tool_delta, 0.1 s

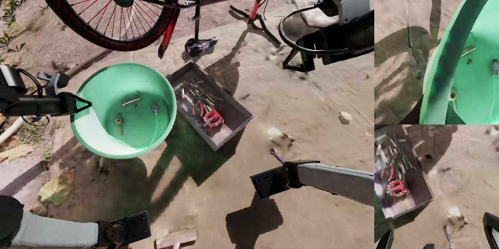R 273 266 278, -15 88 46, 95 0 30, 98. L -407 411 262, 30 82 49, 95 -32 -5, 14. Camera 687, -7 92 38, 100 7 0

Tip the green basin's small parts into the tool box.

R500500500 L543544471514509513486
